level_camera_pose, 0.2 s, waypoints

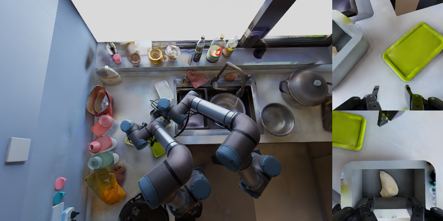R -23 1249 277, -2 100 -2, -58 0 81, 59. L -155 1276 142, 27 96 -5, -29 4 -96, 48. Camera 1339, 0 97 25, 100 0 0
R494812319498600498442500581059 L461819285527596495471504404048

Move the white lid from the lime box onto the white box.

R502805329488599493457501590060 L464809308523597492468500405048
